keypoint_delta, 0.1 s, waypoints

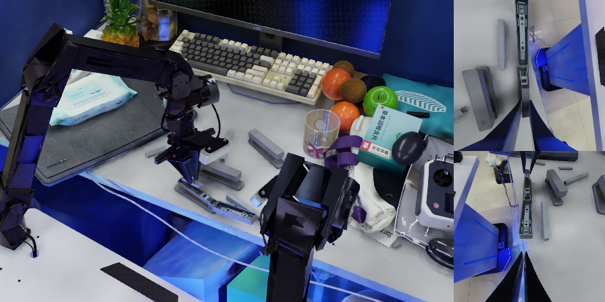R 73 981 816, -59 64 48, 64 1 77, 0. L -75 968 944, 19 90 -38, -66 -17 -73, 11. Camera 1024, 0 69 73, 100 0 0

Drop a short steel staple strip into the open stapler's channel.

R499498501501502499501502498 L498502502504500502498499495
